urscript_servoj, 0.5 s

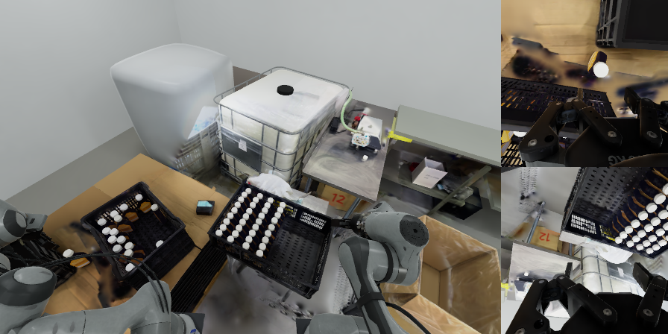R joints -3 -64 -7 -161 -2 126 -5, 349 -358 498, 50 2 -87, 1 100 2, 87. L joints -74 -42 127 -89 35 113 77, 290 926 284, 1 -1 -100, 49 87 -1, 64. Camera -44 22 1228, 68 1 -73, 4 -100 3
servoj([-0.0569, -1.1187, -0.1294, -2.8114, -0.0363, 2.2041, -0.0952]) # right
rq_move(1) # right
servoj([-1.2944, -0.7292, 2.2208, -1.5612, 0.6101, 1.9723, 1.3360]) # left
rq_move(69) # left

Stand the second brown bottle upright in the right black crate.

servoj([-1.3653, -0.7642, 2.2842, -1.5425, 0.6993, 1.9888, 1.2856]) # left
rq_move(68) # left
